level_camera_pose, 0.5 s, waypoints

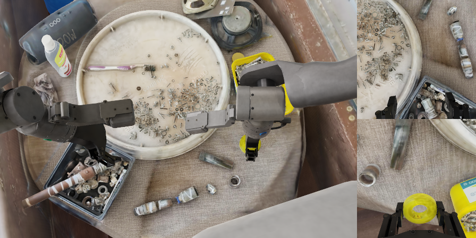R 165 841 234, 11 99 1, 5 -1 100, 47. L -134 758 216, 47 88 6, 14 0 -99, 72. Camera 915, 0 94 33, 100 0 0
R541710309511599501505499600047 L467689304547588506514500401072

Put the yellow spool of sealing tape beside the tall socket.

R545719299512599499503501600003
